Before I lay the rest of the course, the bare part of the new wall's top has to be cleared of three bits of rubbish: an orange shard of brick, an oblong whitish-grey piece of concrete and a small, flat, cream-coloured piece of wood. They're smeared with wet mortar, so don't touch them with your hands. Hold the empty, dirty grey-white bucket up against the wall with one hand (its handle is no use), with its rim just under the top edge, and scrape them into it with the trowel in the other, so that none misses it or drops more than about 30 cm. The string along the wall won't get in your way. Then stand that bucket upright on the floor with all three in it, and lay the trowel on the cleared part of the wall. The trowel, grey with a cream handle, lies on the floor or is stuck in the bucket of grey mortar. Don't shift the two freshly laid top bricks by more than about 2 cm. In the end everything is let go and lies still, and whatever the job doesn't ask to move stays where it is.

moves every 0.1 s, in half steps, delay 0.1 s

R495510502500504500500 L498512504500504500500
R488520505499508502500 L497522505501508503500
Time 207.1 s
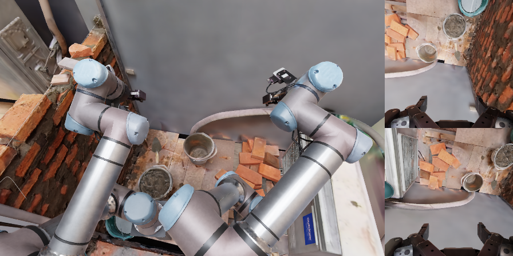C556 R583659386501588548400500502088 L436658392503587548400502504088

R474548511500518504500 L494558515502522505500
R458572519498528508500 L490588522502532508500
R438610528498542512500 L486634531504550514500
R420640535497552514500 L481670540507562517500
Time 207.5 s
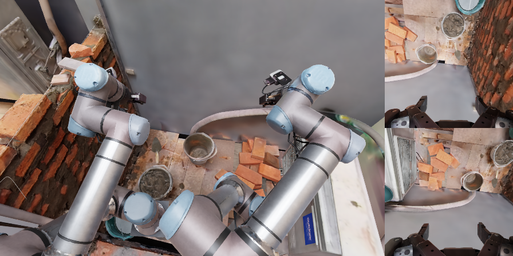C556 R580664387503588547400499509088 L435664393505587549401500512088

R408666541496562516494 L477700547508574520495
R397684545495568518494 L475718550508582523495
R391692546496572520492 L474730552507586524493
R388698544496574520490 L473736551507588524490
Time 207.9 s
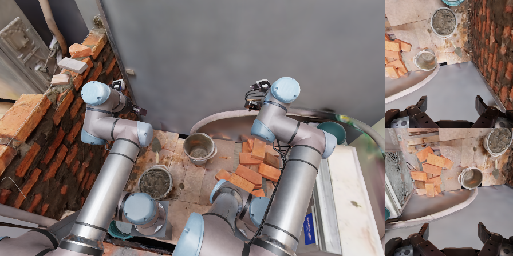C556 R570682392508589544406493532085 L433686399513587548408492539086

R387700546496574520495 L473738551507588524494
R386700543496574520500 L474740549507588524500
R386700543497574519500 L474740549508590523495
R386700543495574518500 L474740549508590523500
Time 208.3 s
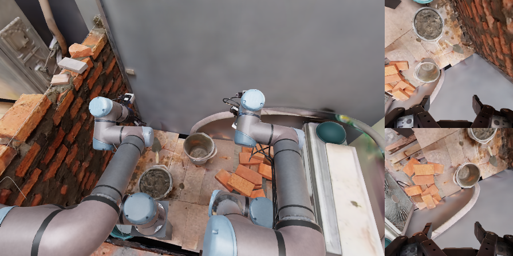C556 R557706398513591539421486559078 L430714406521587544430482569078

R386702543495576518500 L472740548508590523500
R386702543494576520500 L472740548508590523500
R386702543496576520494 L472742548508590523500
R386704543496576520494 L474742549508590523500
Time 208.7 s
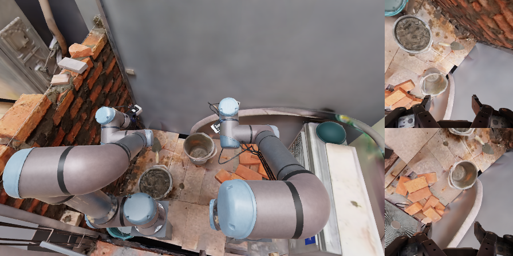C556 R544730404517593532445482581078 L427743412528588538463474589077

R385700545496574520492 L474740554510590524495
R384702547496574520490 L474742554510590524495
R384702547494574520494 L472742553509588525493
R386702548494574520500 L472742553509588525490
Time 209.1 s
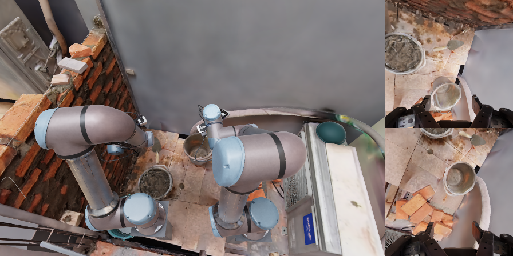C556 R530753409517595525474480594071 L424771419532590530501469595075

R387702546495576518495 L472744553507588524494
R387702546495576518500 L472744553507590524500
R385702545496576520500 L472744553507590524500
R384704547496576520500 L472744553507590524500
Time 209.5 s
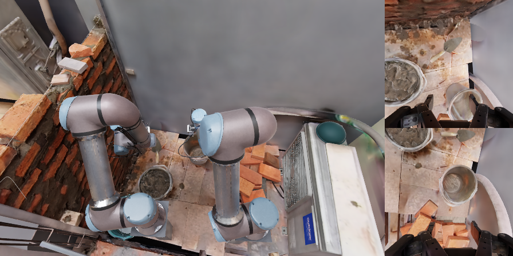C556 R517777415517597517506481598067 L421800425532593521538468587068

R384704547496574520495 L472744553507590524500
R384704547496574520500 L470744552507590524500
R384704547494574520494 L473744551507590524495
R385702545494574520490 L473744551507590524495
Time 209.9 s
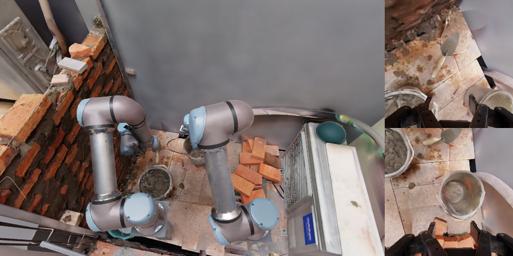C556 R503801421513599511538485591064 L417829432528595512570471565068

R394704541495568518500 L478740550507584522494
R405706538495562518500 L483738545506576519490
R430692526496546512500 L496716534504556514500
R452676518497532510500 L506694523503538511500
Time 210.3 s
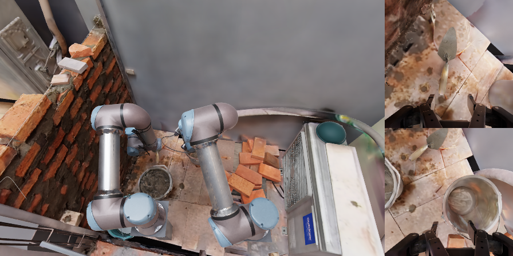C556 R491822426508599507561490579056 L414854438523597507589476539063

R472640510499518506500 L510650515502522505500
R485608503498510504500 L511614508500512504500
R493570501 L509574505501506503500
R496542500 L505544503
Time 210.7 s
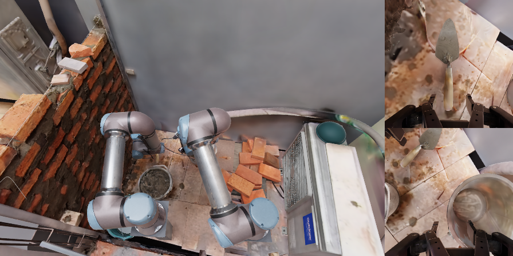C556 R486843428505600505571493570055 L415877441520598504595479524058

R498522499 L504524500
R498512499 L502512501
R498506499 L502506501
R498504499
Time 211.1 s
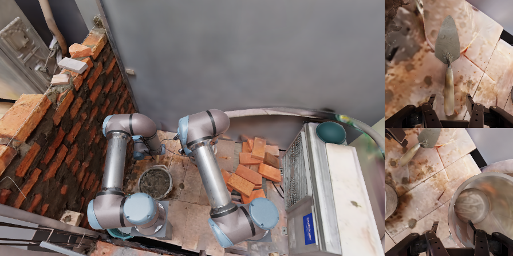C556 R486847428505600504571493570055 L416881441520598504595480523058

hold
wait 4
R500510500504500497500 L501510498
R501520498505500496500 L504520497
R502552496509500491500 L507552495
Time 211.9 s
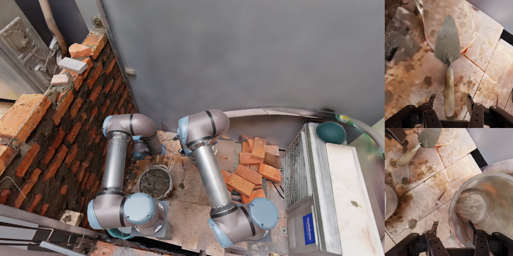C556 R485848428505600505571493570055 L416882441520598504595480523058

R504580493514500487500 L513580493
R506610497516500483500 L519610494
R511632501517500482500 L524632497
R512626507515500485500 L523628499
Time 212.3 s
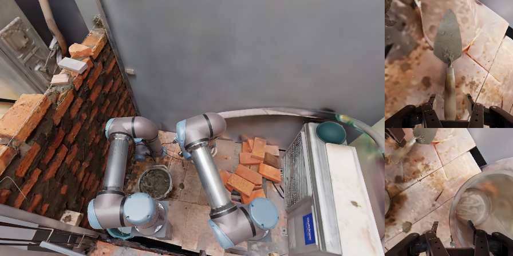C556 R485856428509599509571487569055 L417890441520598504595480523058

R515614510510500490500 L522616501
R513588509506500494460 L518590500500502500460
R511564508504500497460 L514566499500502500460
R509540505501500498460 L510542498500502500460
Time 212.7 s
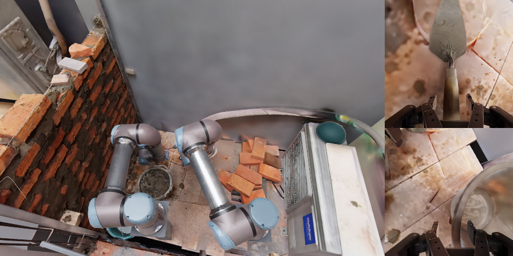C556 R487870429514598514570480568055 L420904441520598505595480523058

R505524503 L505526498
R505512503501500498460 L503514499498500499460
R504506502500500500475 L501508498498500499468
R503504499500500500485 L501504498498500499472
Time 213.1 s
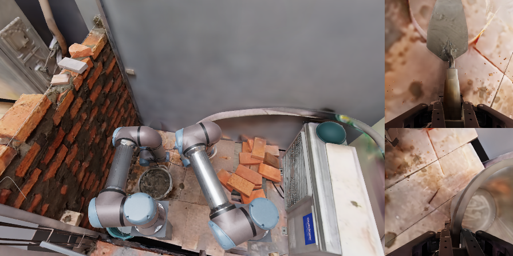C556 R487873429515598514570479568015 L420907441520598505595480522028

R503502499500500500485 L501504498500500500472
R505496498501500498486 L498492499500500500472
R509492496503500495486 L496482498
R518476492508500489486 L490452497504498500490
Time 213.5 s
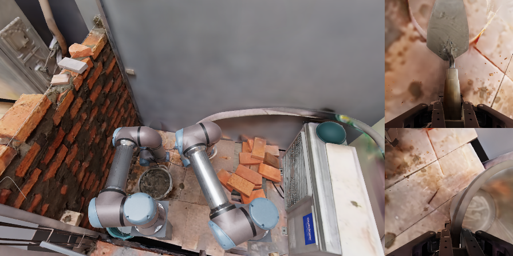C556 R487874430515598515570479568015 L421908441520598504595480522028

R528462490516500483490 L483422498508498502490
R538438484520500479490 L478382504516496504490
R544414485526500477490 L472354506524496506490
R553392474521500482490 L471322512542492511490
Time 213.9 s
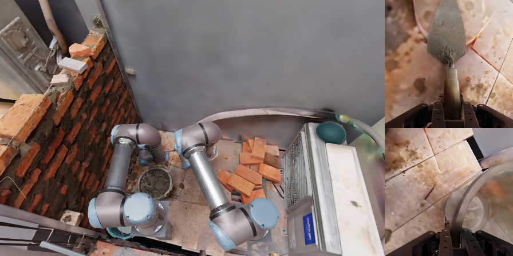C556 R490872428519596518569474568015 L420902440520598506595480522028

R558376463516500486490 L470300518558488515490
R557372458511500492490 L475278525578484519490
R555374457506500497490 L478262533594480523490
R544394464 L483266536599480523490
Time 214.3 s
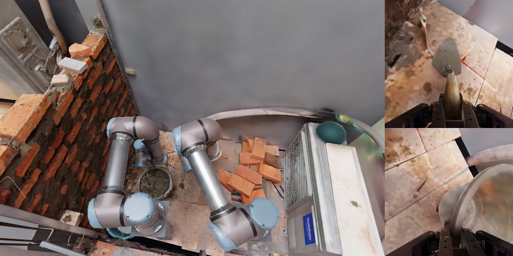C556 R497858423527593526566463565016 L416879441513595528595480522027

R535414473 L486274535600480521490
R522442484 L488312527584482517490
R514462491 L491350520565486514490
R505476498 L494404508543490509490
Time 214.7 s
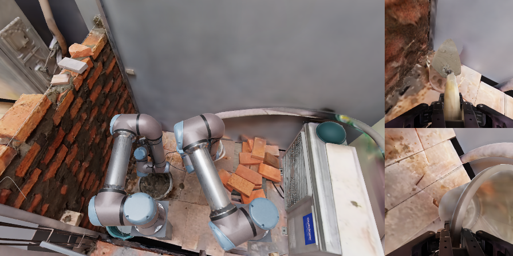C556 R502848419527593526566462565016 L414853446501577563596480522027

R504484502 L496442503525494504490
R500488504 L499468502514496503490
R500490504 L500482500506498501490
R500492504 L500490500
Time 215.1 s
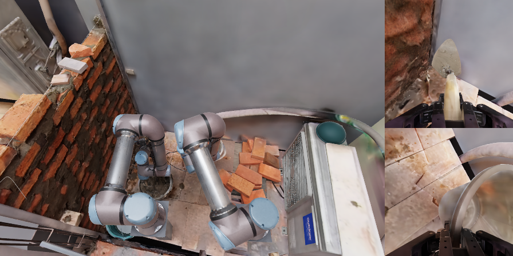C556 R503847418527593526566462565016 L413845447497568573595480522027

R500494504 L500494500
R501496503 L500496500
R499498502 L499496502
L499496502
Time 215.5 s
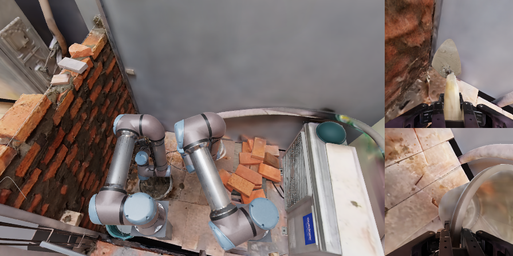C556 R503845419527593527566462565016 L413844446497567574595480522027

hold
L499498502
L499500502
hold
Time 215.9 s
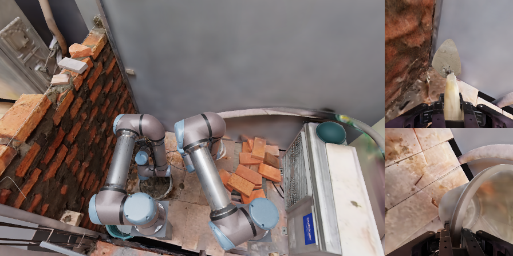C556 R503845419527592527566462565016 L413844447497567574595480522027

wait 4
L502488496
L502478492499502502490
L504442480498504504490
L505410469497506505490
R496494500 L507364454495508509490
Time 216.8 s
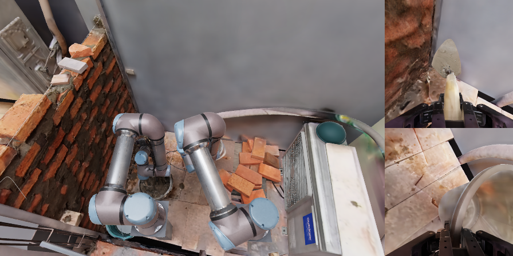C556 R502845419527592527566462565016 L413842446497568574596480522027

R491486500500498500490 L509328441493510510490
R478464502500492500490 L509298432491512513490
R465442506501488498490 L509280423490514515490
R446410508503482499490 L505270419490514515490
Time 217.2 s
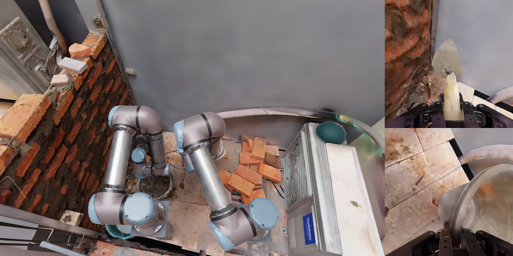C556 R502844419527593527566462565016 L414822440497569572597485519027

R432386509502478501490 L501264417487516516490
R420366510502474501490 L498262415487516516490
R412354508502470501490 L495260416487516516490
R408346507502468501490 L493260415487516516490
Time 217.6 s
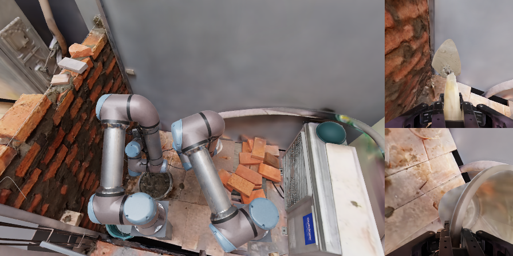C556 R494832420525592530560462570016 L415794431497573569599492513027

R406342506502466501490 L489262415487518516490
R407340505502464501490 L483262416486518518490
R408338503504464502490 L479262416486518518490
R409338501504462502490 L474262418486518518490
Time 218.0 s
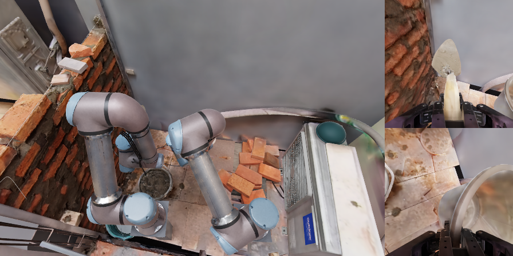C556 R483814420520592533550461578016 L413765422497576565600499506027

R409336501504462502490 L471262419486518518490
R410336499504460502490 L464262419485520519490
R411336498504458502490 L460262422485520519490
R412334496504458502490 L454260425487520520490
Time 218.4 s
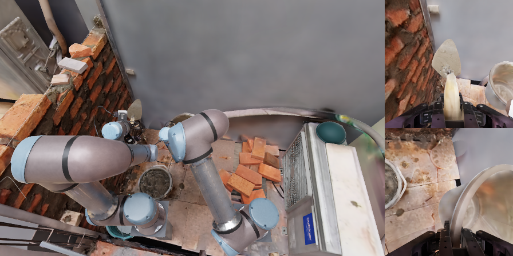C556 R472795421514592537537461584016 L410736414496580560600507498027

R413334497504456502490 L448260427484520521490
R413330497504454502490 L440260430484522521490
R414330495504454502490 L434260433483522523490
R416330492504452502490 L425262437483522523490
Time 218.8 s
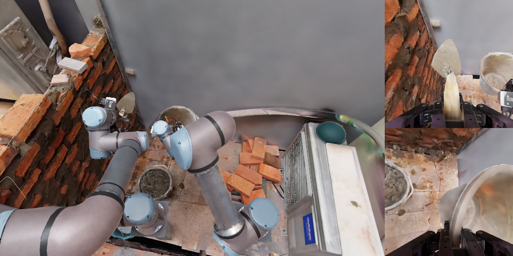C556 R462776420506592540521460589016 L404708406493583556598515489027

R419328491504450502490 L417264440483524523490
R421328487504448502490 L408266444483524523490
R421326487505446503490 L401268447482524525490
R423326484505444503490 L388274454481526524490
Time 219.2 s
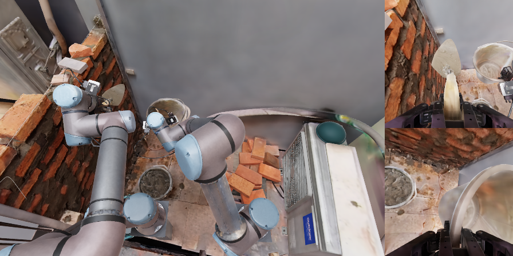C556 R452757419498591541503459591016 L394679399490586551595524478027

R425324483505442503490 L378280460480526525490
R427324479505440503490 L368290468479526527490
R431322477505438503490 L358296474479528527490
R433322473505436503490 L346304479479528527490
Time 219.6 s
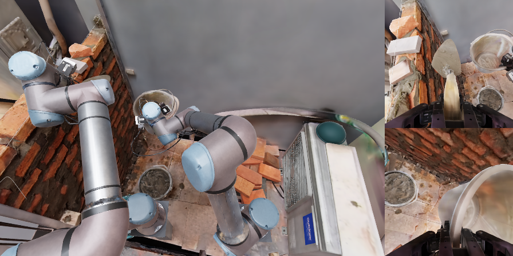C556 R443737417487591540482458589016 L380652395486588545589531466027

R436322471505434503490 L337310483479528527490
R438322467505432503490 L323322492478528529490
R442322464507430504490 L312334499478528529490
R446320462507426504490 L301348507478530529490
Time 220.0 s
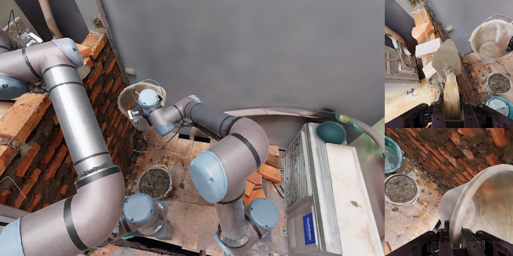C556 R436717414476590537459456580016 L360629393481590539580538453027

R449320459507424504490 L293358514478530529490
R437342464505432503490 L287372520478530529490
R425364471505442503490 L286384524478528529490
R418402484504458502490 L313432523481524524490
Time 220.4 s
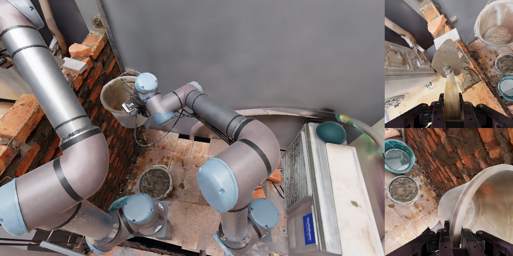C556 R429697409465589530438454563016 L336610395474590534568542440027

R416434492504472502490 L342478520483520518490
R430464499502484501490 L391516512489512512490
R444480502502492501490 L432538509492508507490
R465488502 L463536505495504504490
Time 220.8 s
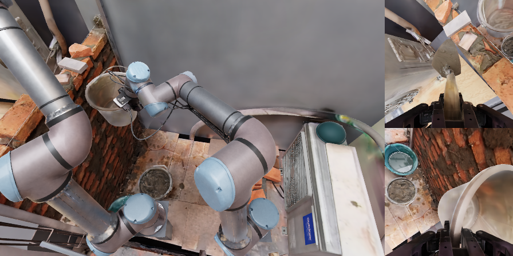C556 R420688408461588526430453554016 L317605397469590530559543432027

R478494502 L479528505
R488496501 L490518502
R495496502 L496506500
R497496501 L498504499
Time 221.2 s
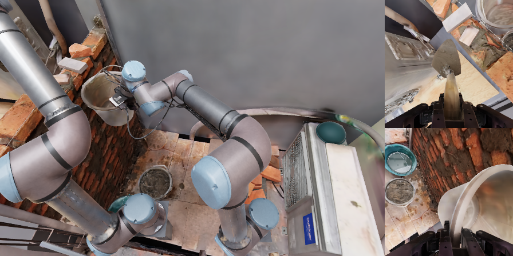C556 R416687408460588525429453553016 L313608398469590529557543430027

R498496499
hold
hold
hold
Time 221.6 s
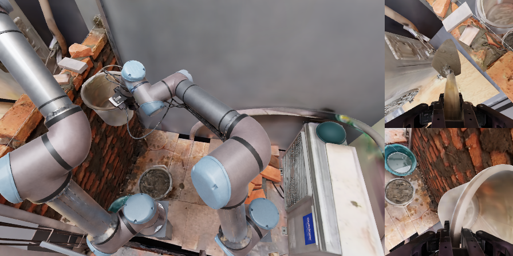C556 R416687408460588526429453553016 L313609398468590529557543430027

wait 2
R482502504501498503490 L500512500
R464504508502494505490 L500524500
R454506510503494506490 L501558498502502501490
R449510511502494505490 L500586496503504504490
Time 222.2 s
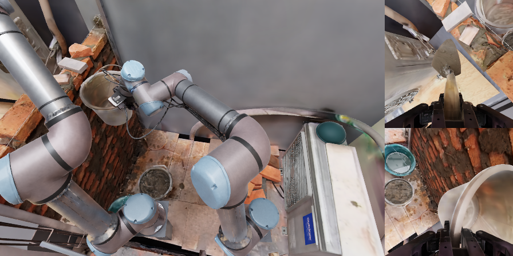C556 R414687409459588526429452552016 L313610398468590529557543430027

R461508509503496504490 L503598495503504504490
R472506506 L505602496
R485504503 L522580493
R492504502 L540556492
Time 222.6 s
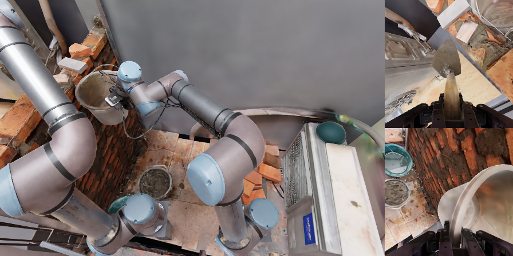C556 R410687410457587526429450550016 L313620397467590530556544430027

R497504501 L559534491
R497504501 L575518490
L584508488
L590504489
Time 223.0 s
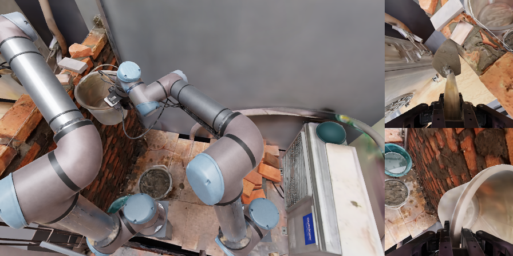C556 R409688410457586526429450550016 L319625396467589531555544430027

L592502488
L592502488
L591502487
L591502487
